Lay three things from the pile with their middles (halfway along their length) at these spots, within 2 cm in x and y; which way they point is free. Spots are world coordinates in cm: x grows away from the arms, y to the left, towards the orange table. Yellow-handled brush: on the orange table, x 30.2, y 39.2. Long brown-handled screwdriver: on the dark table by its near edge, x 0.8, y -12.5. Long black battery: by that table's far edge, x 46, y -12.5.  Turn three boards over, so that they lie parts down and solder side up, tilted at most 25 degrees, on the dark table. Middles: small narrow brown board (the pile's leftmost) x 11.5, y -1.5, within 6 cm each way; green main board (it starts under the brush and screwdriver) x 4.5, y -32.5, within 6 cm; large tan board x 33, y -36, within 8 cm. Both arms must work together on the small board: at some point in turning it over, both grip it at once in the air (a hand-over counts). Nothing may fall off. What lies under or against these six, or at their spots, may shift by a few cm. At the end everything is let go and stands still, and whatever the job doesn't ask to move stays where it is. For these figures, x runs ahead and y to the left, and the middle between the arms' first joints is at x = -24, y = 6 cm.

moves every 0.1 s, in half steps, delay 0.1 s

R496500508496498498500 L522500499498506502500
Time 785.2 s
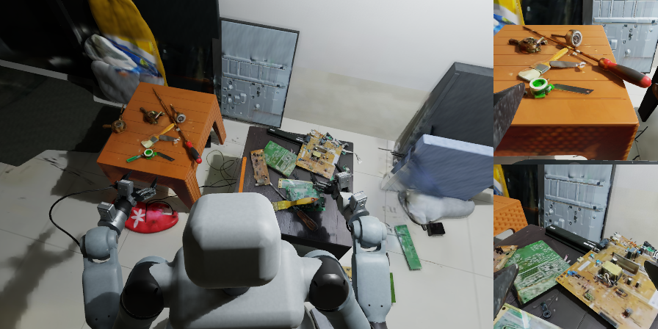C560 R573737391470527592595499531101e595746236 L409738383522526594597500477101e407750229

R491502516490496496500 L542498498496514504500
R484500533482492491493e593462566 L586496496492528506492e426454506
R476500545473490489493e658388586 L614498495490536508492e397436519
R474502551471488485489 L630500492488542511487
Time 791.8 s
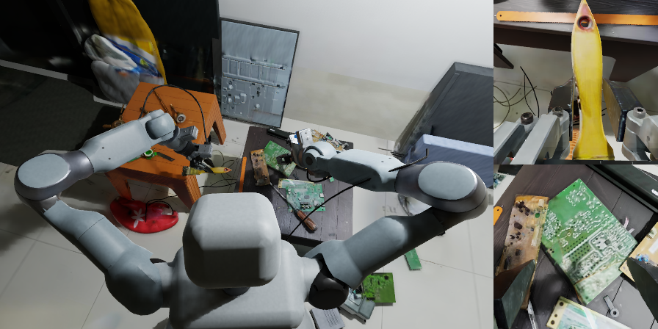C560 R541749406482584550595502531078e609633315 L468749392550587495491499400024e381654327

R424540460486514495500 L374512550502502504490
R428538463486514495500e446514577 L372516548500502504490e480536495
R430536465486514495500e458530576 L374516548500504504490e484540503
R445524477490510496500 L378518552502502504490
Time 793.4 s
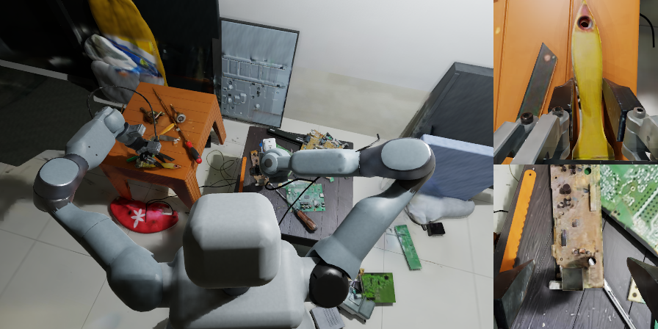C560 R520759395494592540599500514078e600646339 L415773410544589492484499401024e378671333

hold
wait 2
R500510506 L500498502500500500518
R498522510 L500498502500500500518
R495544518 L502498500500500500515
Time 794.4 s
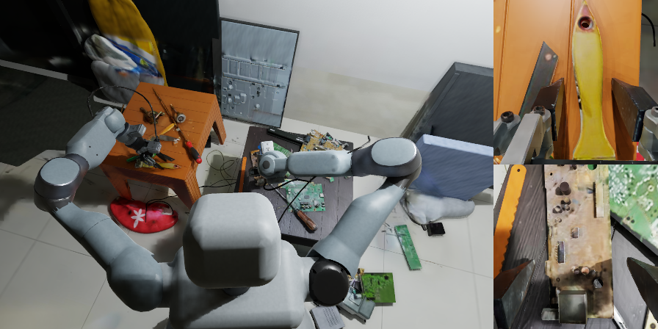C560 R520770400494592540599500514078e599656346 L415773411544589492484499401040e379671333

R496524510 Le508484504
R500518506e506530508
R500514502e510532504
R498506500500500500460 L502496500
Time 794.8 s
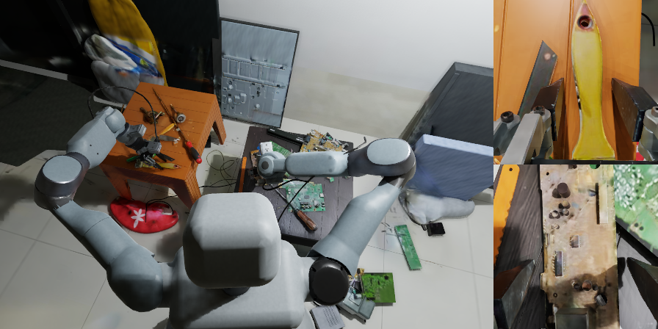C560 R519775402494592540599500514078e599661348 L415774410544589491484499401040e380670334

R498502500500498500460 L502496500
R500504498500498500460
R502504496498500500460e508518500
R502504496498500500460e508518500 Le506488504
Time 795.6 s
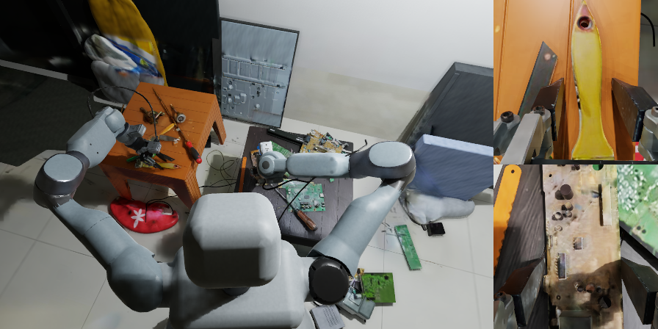C560 R519775403494591540599501515062e601664347 L415773410544589492484499401040e380668334

R500504496
R500504496
R502504496
R502504496
R500504496
R500504496
R502504496
R502504496
R500504496
R500504496
R502504496
R502504496
R500504496
R500504496
R502504496
R502504496
R500504496
R500504496
R502504496
R502504496
R500504496
R500504496
R502484496 L502480500
R502464494 L502462500
R492430494503500516490 L514426497498492494500
R482412491502500532490 L526402493491486488500
R479432487502498546490e592536415 L544424492485476479505
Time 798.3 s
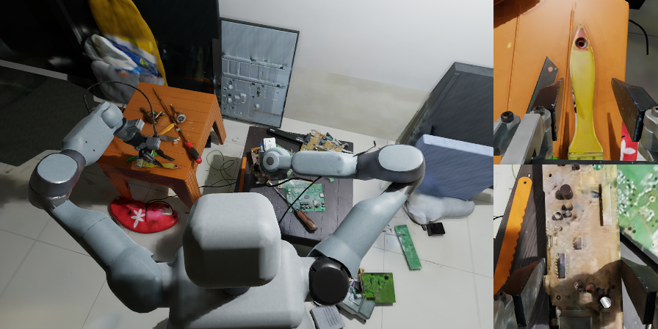C560 R519766401487591539599508514062e607663342 L417763409547588491487496401040e379665332

R475456487503498552490e592562411 L556460491481468473505
R479478479499500554490 L551488484477464471507
R475474483499498556490 L555490483476464469500
R479474483499498556490 L555490485474466469506
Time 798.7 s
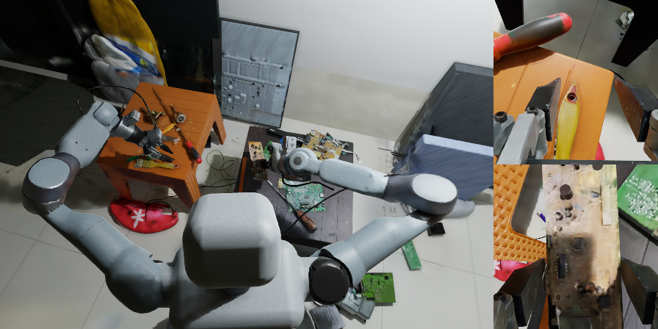C560 R513756400454579540588544516062e623673324 L429753408565575493509483402047e376665328

R481474487501500554490 L555490483474466469500
R483474487499500554490 L557490485474466469506
R483476489499500554490 L559492481474466469500
R488480491499502554490 L563490481474468469506
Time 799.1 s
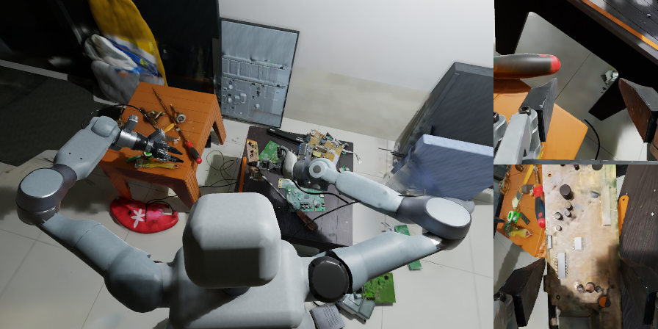C560 R508749397425553539563576517062e631681311 L441750406582557500527461412053e371671323

R487480489499500554490 L565488477472470467505
R487482489499500552490 L569488479470474467507e476544467
R488482491499500552490 L569490477470476465505e479546471
R483482489499500554490 L573484478470476463507
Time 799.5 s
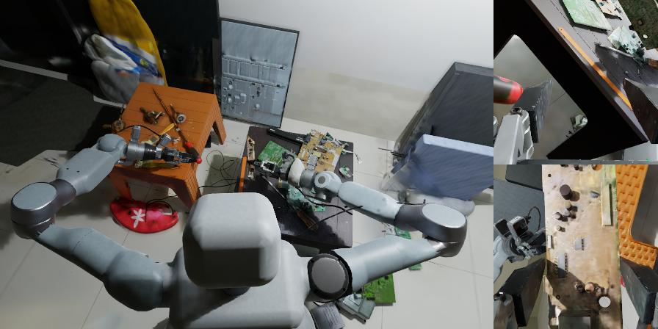C560 R504742394410519539527594518062e631686310 L454747403592537511533438429061e367677317

R486484491499500552490 L573488476468478465505
R490494490498500538490e473508559 L577486474468482463508
R494498496497500524490e475496553 L577486474468484461506
R496500498500498510490 L579488474468486461509e500544502
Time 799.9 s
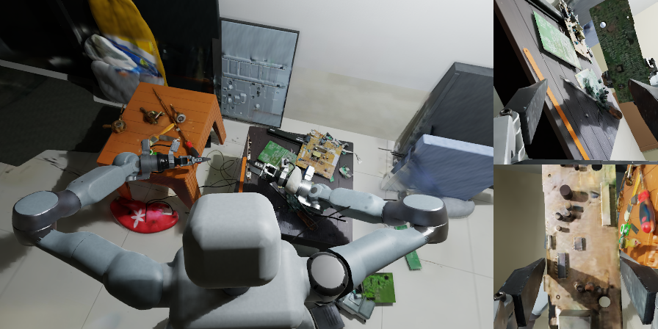C560 R501738392409488539495598517062e628690319 L469743400597514521523416451069e365684315

L581488474468488461506e504550508
L581484474468488459509
Re495484512 L579486476468488461506
Re493482514 L561492479477492471506
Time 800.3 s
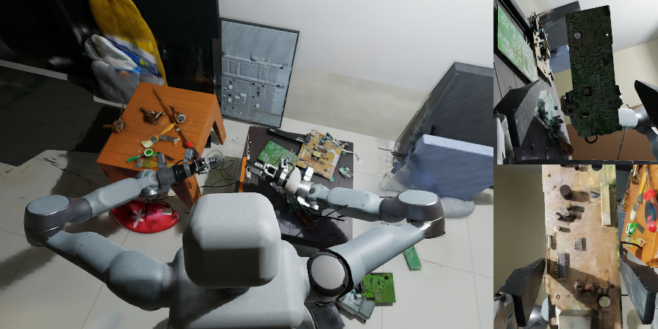C560 R501738393409486538492598518062e626690322 L485739397595492532501404474079e366692317

L541496482485496481500
L518496491494498490500
L508498494e498510494
R500496500 L500498500e498508492
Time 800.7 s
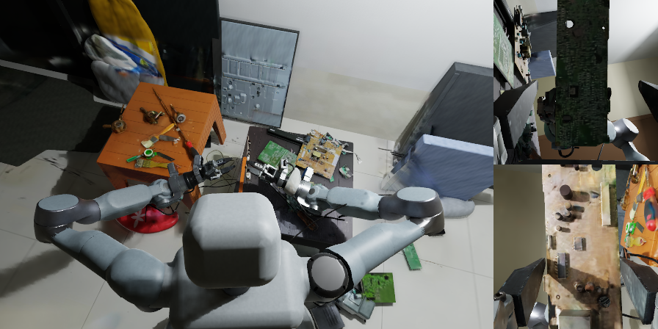C560 R501738392409486538492598518062e625688324 L492738394592484535490402483083e368696320

hold
hold
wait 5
L510500506
L520500509
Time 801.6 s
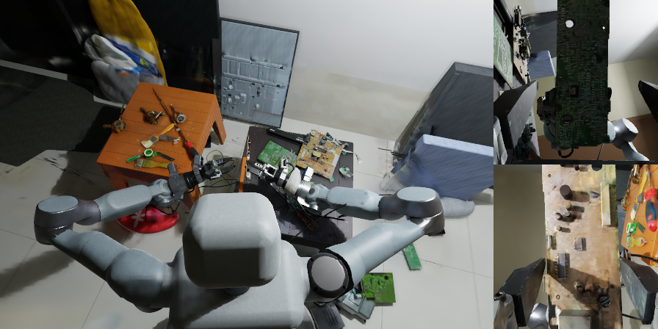C560 R501738392409486538492598518062e625688324 L493738395592484535490402482083e368697320

L543496518
L555496525502500500500
L553494519
L541494516e515524517
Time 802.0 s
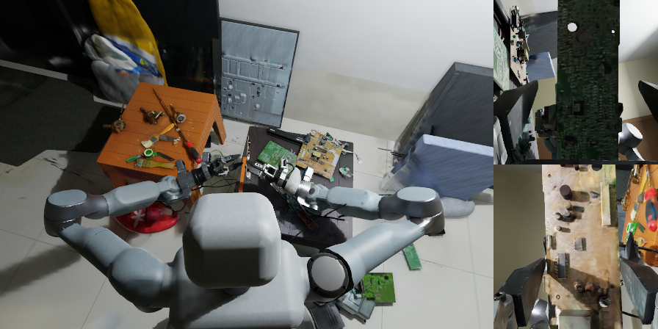C560 R501738392409486538492598518062e625688324 L501738398592484535490402482083e372699325

L527496511e508522506
L518494507
L508498504500500500460
L504498504500500500460
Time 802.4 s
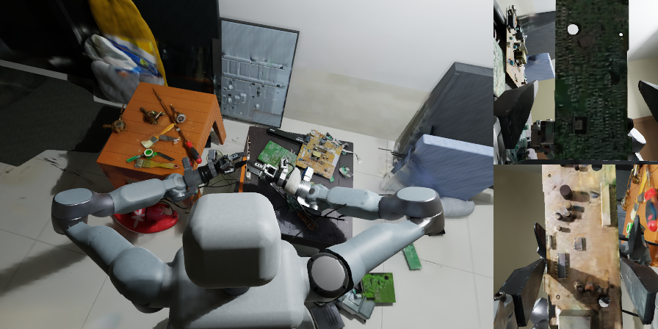C560 R501738392409486538492598518062e625688324 L506737400592484535490402482078e374702327

L502500502500500500460
L500502502500500500460
L500502502500500500460e498508494
L500502502500500500460e498508494
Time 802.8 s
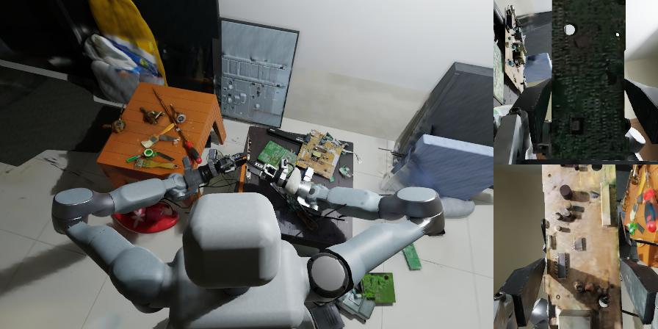C560 R501738393409486539492598518062e625688324 L506737400592483535490402481061e374702328

hold
hold
hold
hold
R500498498500500500517
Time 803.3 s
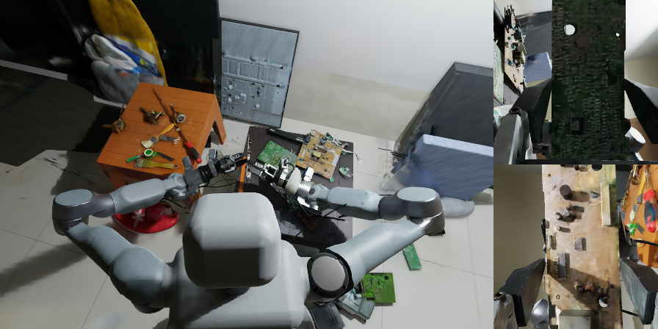C560 R501738393409486539492598518062e625688324 L506737400592483535489402481061e374703327

R500498498500500500517
R500498500498500500515
R502504506498502500505
R524508499 L502496498
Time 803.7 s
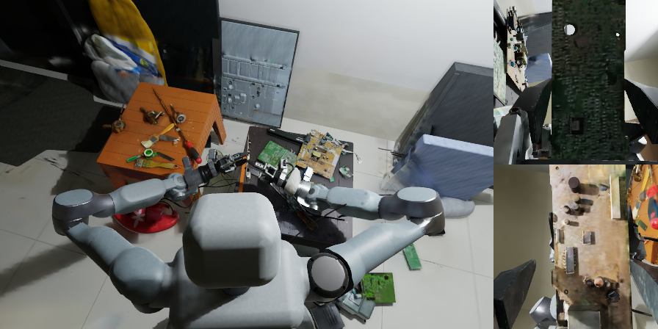C560 R501737392409485538491598517077e626688323 L506737401592484535490402481061e374703327

R541512488e513488477 L502496498
R577520476499500488500e529474439 L502502494498498510490
R596524465501494478500 L503506488499498518490
R581518486502492462500 L503504476500500532490e472472465
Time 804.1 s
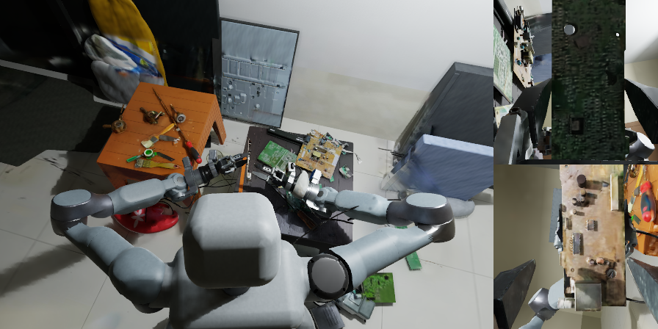C560 R510738386407489535495598518078e629685315 L506739400593489536495402482061e373701326

R550512502504488450500 L506512468500498546490e470464459
R532494506508484452500 L506498464500498550490
R528494505508482452500 L512498457500500550490
R526496507508482450500 L510500459500500550490
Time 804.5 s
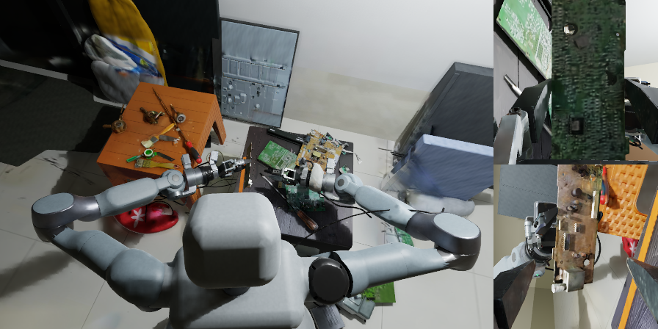C560 R520742384405522523527594521078e634680299 L506744395590522539530406485061e368694320

R526494507508484450500 L512506459498500550490
R528494505508484450500 L512504459501502552490e517478529
R526494505508482450500 L514504459501502552490e528482547
R542508494507482444500e426302548 L514502461500500550490
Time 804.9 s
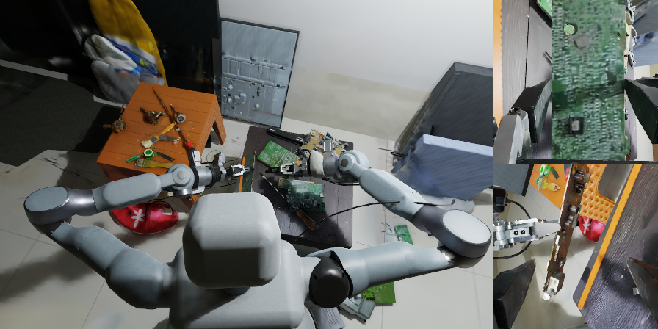C560 R524742383416553512554578531078e632670300 L506748388573557539565425488061e371686325

R552506491507484446500 L514506463500500550490
R555518469503482448492 L512514467503502552490
R558518459505482448492e404368499 L511524469503502552490e599490593
R563522445503482448485e403382483 L511542471503500552490e615512595
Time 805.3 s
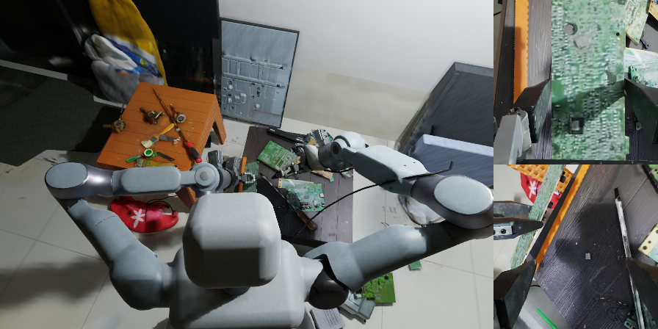C560 R534744379442581505574551544074e616637306 L507752381544581539589456489061e386678341

R569524437503482448489 L517556471502500550490
R571526433505482448484 L515568475504502548490
R567524431505482448489e402422471 L509576484506500546490
R562528425504484456487e403432475 L504558494503500528490e588512532
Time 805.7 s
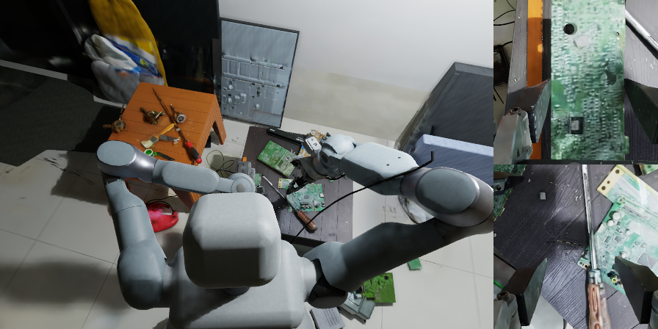C560 R548748366477597502581518556057e599618301 L509765375512590541599491489061e411678358

R562532423502488464492 L502536500502500508490e529516511
R541528438501494480495 L496518504
R520522459e458480492 L500512498
R509512484e462484500 L500506500
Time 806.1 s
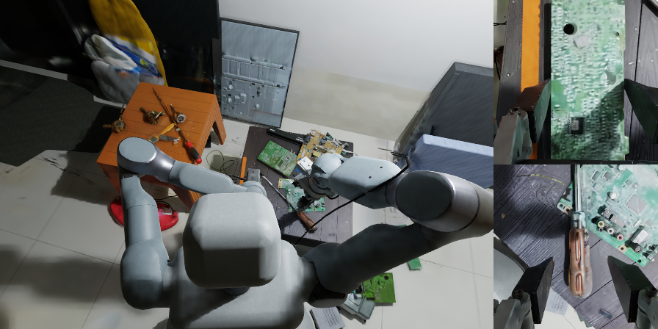C560 R557753353497600503577501563047e586609297 L510772374505590543599499490061e421680361

R508504494 L500504498
R502502504
R502502504
R502500504
R502500504
R502500504
R502502504
R502502504
R502500504
R502500504
R502500504
R500500504
R500500504
R500500504
R502500504
R502500504
R500500504
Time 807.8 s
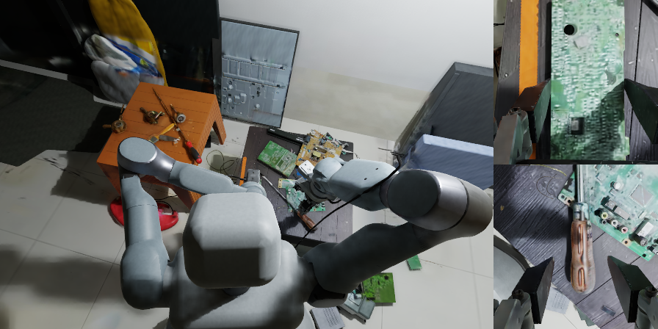C560 R558754351497600503578500563047e582607296 L510772374505590543599499489061e421680361

R500500504
R500500504
R500500504
R500500504
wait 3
R500514502 L500500500500500500517
R500526502 L500500500500500500517
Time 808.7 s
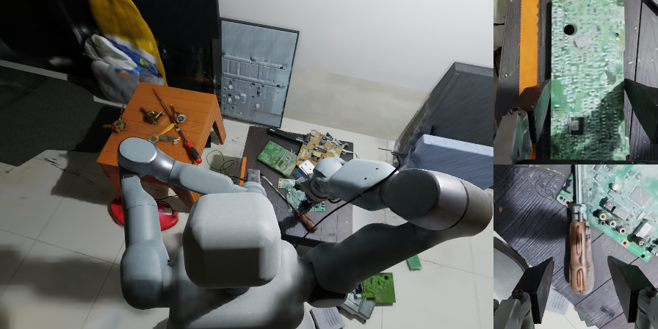C560 R559755352497600503578500563047e582607298 L510772374505590543599499489061e421680361

R498552498e467504564 L500500500500500500515
R496570498e464512588 L504496506500500500505
R504566490 L502476496
R502554490 L499458488
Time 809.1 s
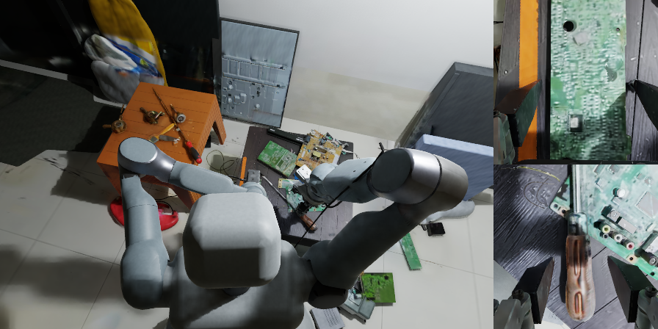C560 R558765353497600504578500563047e578609309 L509772373505591542599500489076e420680361

R500534496 L505430478499502484500
R498522498 L505412472496502468500
R498510500500500502460 L507424478494500456490
R500504498498500502460 L511444483491502448490
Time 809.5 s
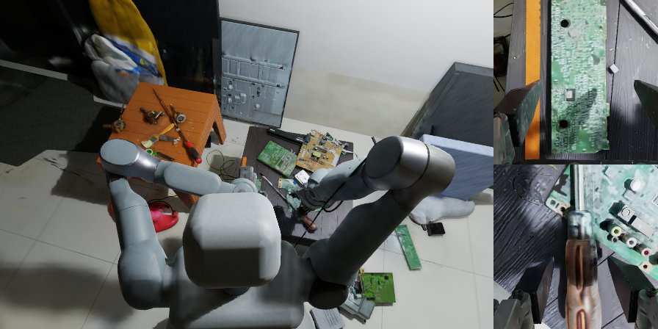C560 R558772352497600503578500563041e579613317 L510759368519590539598485489075e409679356

R502500498498500500464e492498502 L505458486489502446486
R502498500500500500474e490496500 L505458486489500446491e377594404
R502500500500502500474 L505458486490500448488e395600397
R502500498500502500474 L507458488487500447492
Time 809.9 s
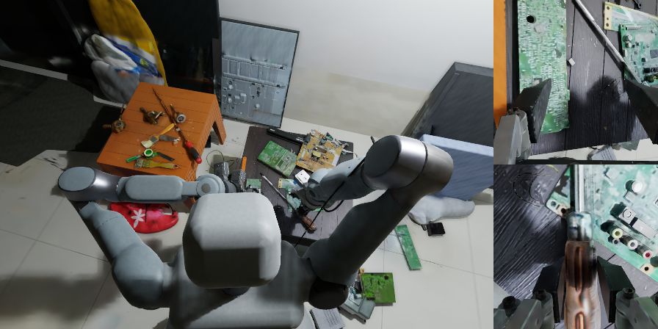C560 R558772352497600503578501563027e578613318 L512750365553579532585448490060e383690339

L506458492489500446488
L502460492490500448492
L502462490488500449488e453540402
L502462494488500449492e466540414
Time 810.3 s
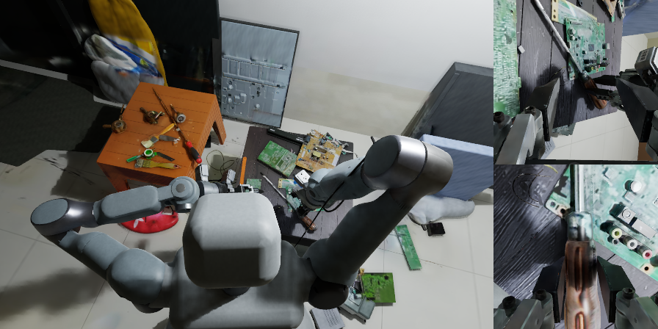C560 R558772353497600503578501562027e578613318 L515740362581554525557418494047e368701318

L500466496488498451488
L498468498488498451492
L498478498492500464492
L496494502493498478500
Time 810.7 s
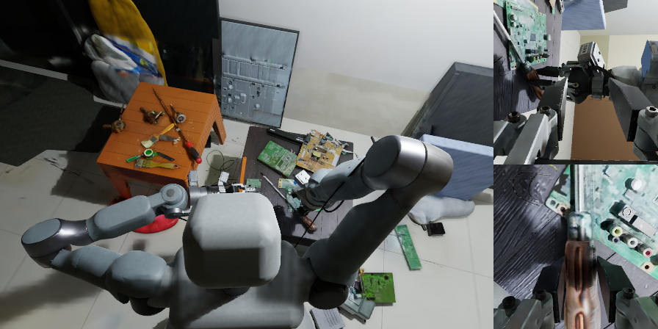C560 R558772352497600503578501562027e578613318 L516732360595523521523403501034e364706305

L496496502498498490500
L494504504
L496500504
L498500504
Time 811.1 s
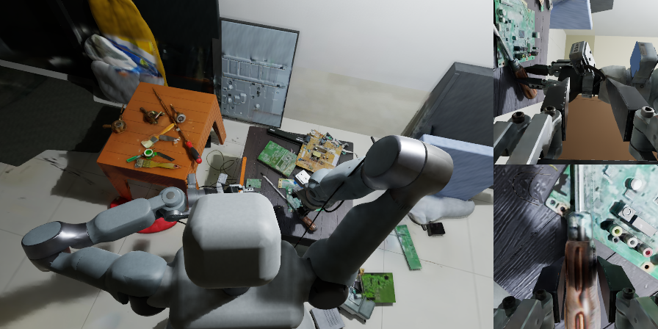C560 R558772352497600503578501562027e578612317 L516731360596517521516401503031e363707303

L498500504
L498498504
L498498504
L498498504
L498498504
L498498504
L498498504
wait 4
R500484500
R500470500
R500448494500488500490
R501436486500478500490
R505458480500470500490
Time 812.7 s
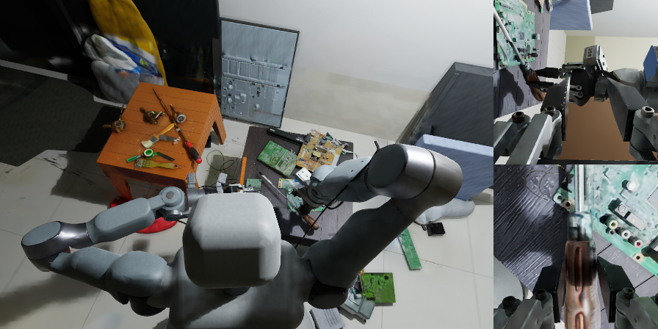C560 R558764351497600503574501567027e577609310 L516731360596517521516401503031e363707303

R507488476500462500490
R503502470498460502490e505498484
R502502468498462502490e505498484
R506502468498462500490
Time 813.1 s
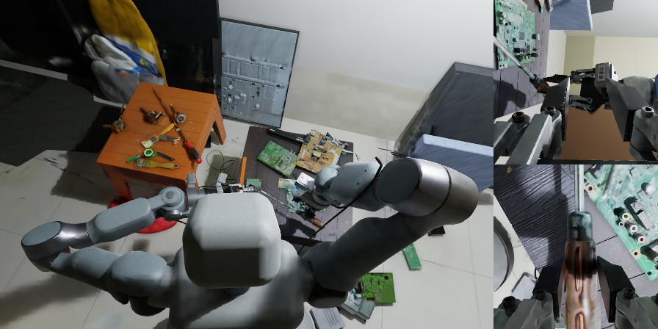C560 R560761347497600502552500585027e579607302 L516731360596517521516401503031e363707303

R502502468498462502490
R502506468500460502490
R504510468500460502490
R501532476498474502490
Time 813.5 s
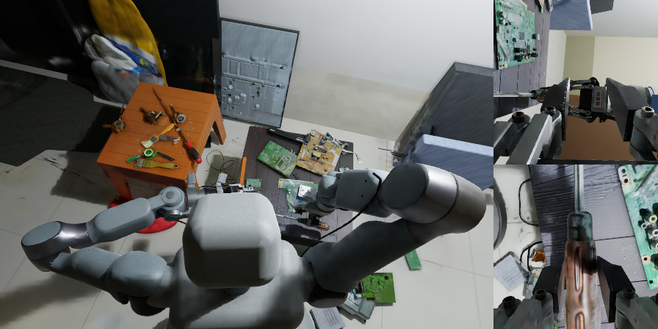C560 R561762341496600501523500597027e580607299 L516731360596517521516401503031e363707303

R499552486498490500490e537530556
R499546488e535532552
R496532492
R498520498
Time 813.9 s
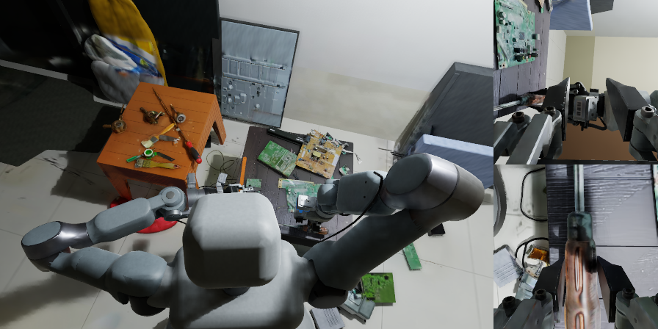C560 R562770339496600501515500599027e585611306 L516731360596517521516401503031e363707303

R498512500
R500506502
hold
hold
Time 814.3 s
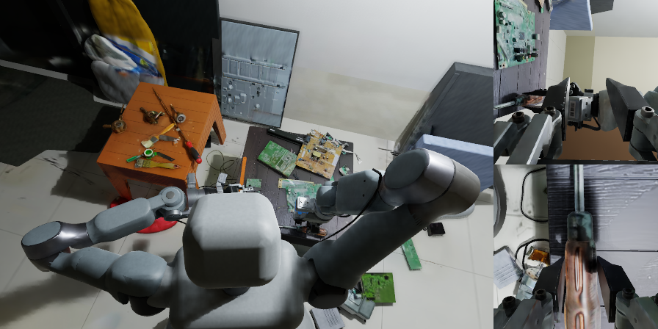C560 R561772338496600500515500599027e586612309 L516731360596517521516401503031e363707303

hold
R500500502500500500515
R500498502500500500515
R500500502500500500514
R500500500500500500505
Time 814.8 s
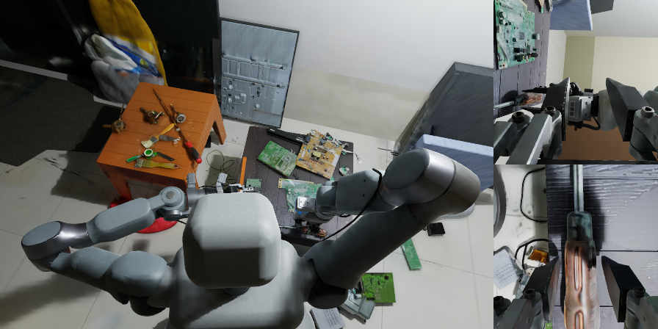C560 R561772338496600500515500599038e586612309 L516731360596517521516401503031e363707303

R500480500
R500458500
R506436532500494504500
R511424560502488508500
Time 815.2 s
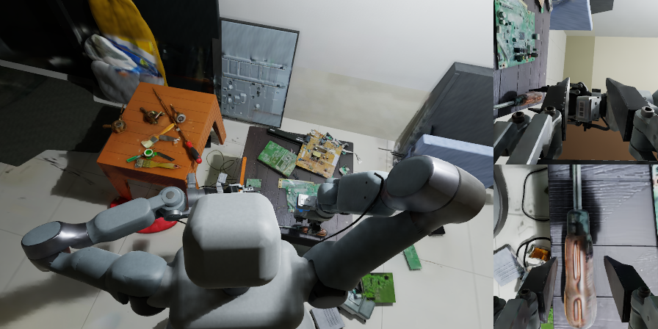C560 R561766339495600499514502599041e585610304 L516731360596517521516401503031e363707303

R523442607508482508500e527508479
R526466625508478510500e545528524
R519482601504484510500
R515488571504490506500
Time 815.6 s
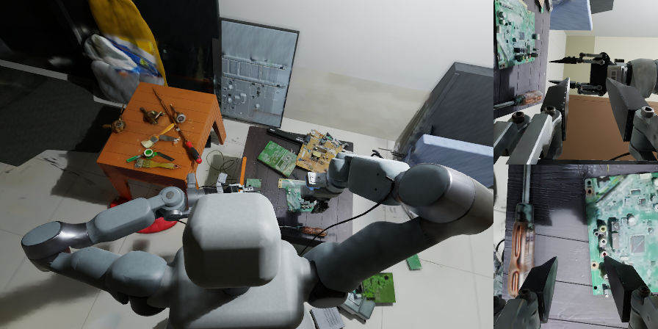C560 R565757357488599501500499600041e589611300 L516731360596517521516401503031e363707303

R506494534502494504500
R500498510
hold
hold
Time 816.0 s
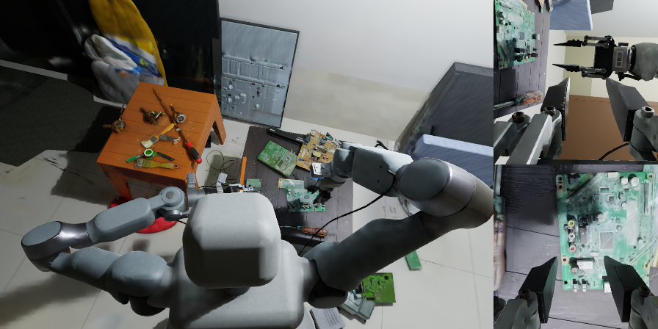C560 R566756364486599502497497600041e591613304 L516731360596517521516401503031e363707303

hold
R496514498
R494526500
R492550500
R488568499
R488564493
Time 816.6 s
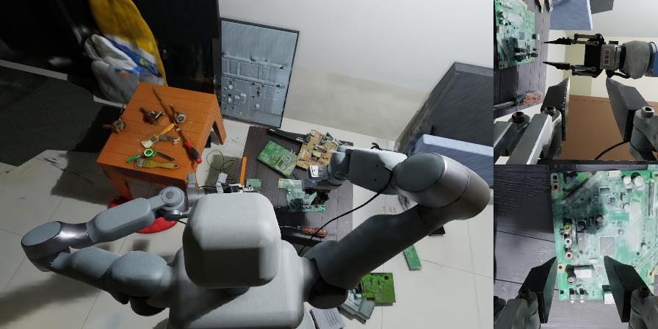C560 R565763365486599503496497600041e592616309 L516731360596517521516401503031e363707303

R490552494e522532537
R494534498e519524523
R496520500
R500508504502500500460
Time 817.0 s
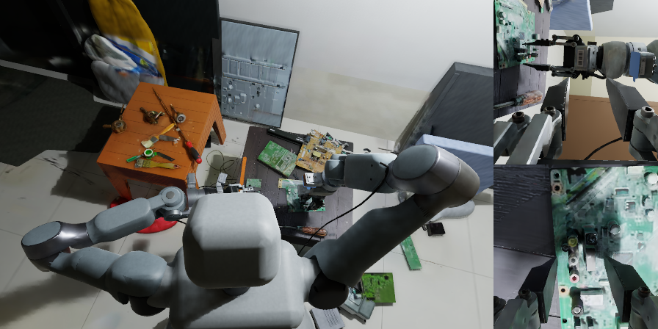C560 R563772363486599501496498600041e595621316 L516731360596517521516401503031e363707303

R500504502502500500460
R500500500500500500470
R500500498500500500478
R500500498500500500478
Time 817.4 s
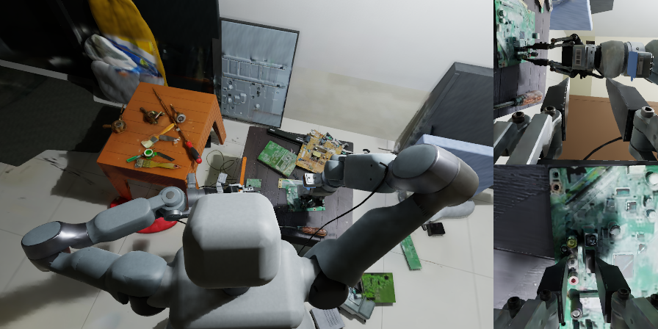C560 R563773364486599502496497600023e595621316 L516731360596517521516401503031e363707303

R500500498500500500478
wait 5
R500484498
R498468496
R488436495498498502490
R480410493498494504490
R462398504498488510490e505476428
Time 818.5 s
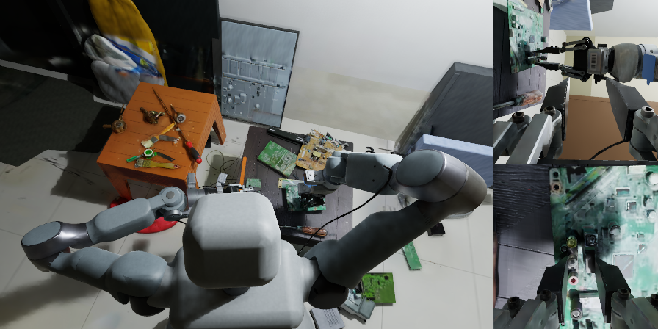C560 R562764362484599500495499600023e595618310 L516731360596517521516401503031e363707303

R448400507497484514490e515490443
R443402515499482518490
R445404517499482516490
R463430516499488512490
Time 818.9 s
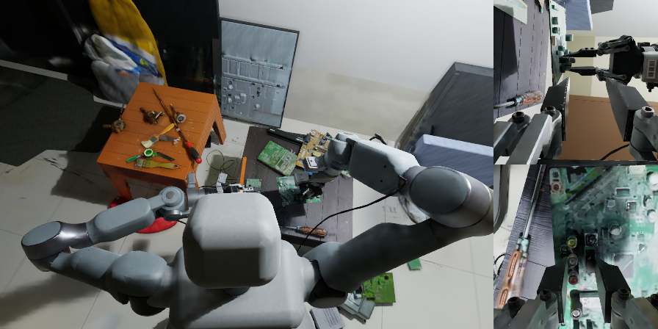C560 R551744361474596494484502599023e596615299 L516731360596517521516401503031e363707303

R477454515500492506490
R488478507
R494488506e508504498
R498496504e508506498
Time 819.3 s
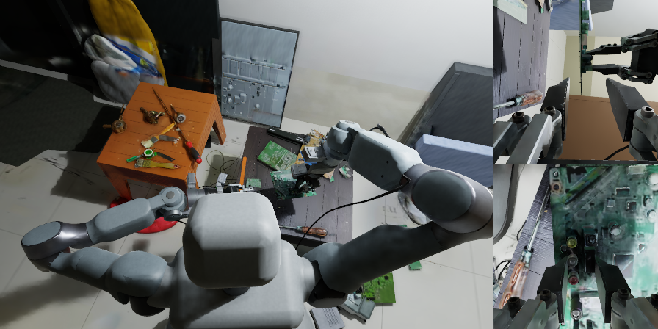C560 R547737362471595492479502598023e596615298 L516731360596517521516401503031e363707303

R498496504
R500496504
R500496504
R500496504
R500496504
R500496504
hold
